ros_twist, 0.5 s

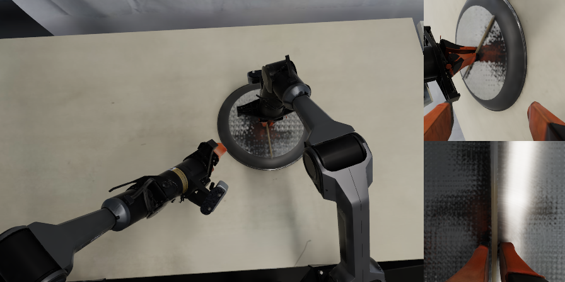R 422 -180 29, -3 -1 -100, 4 -100 1, 9. L 292 -35 121, 53 -59 -61, -40 46 -79, 60. Camera 1 -12 982, 36 -2 -93, -6 -100 0

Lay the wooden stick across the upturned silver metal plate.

right_twist: {linear: {x: 0.001, y: 0.000, z: -0.001}, angular: {x: 0.00, y: 0.00, z: 0.00}}
right_gripper: {position: 0.026}
left_twist: {linear: {x: 0.000, y: 0.000, z: 0.000}, angular: {x: 0.00, y: 0.00, z: 0.00}}
left_gripper: {position: 0.060}
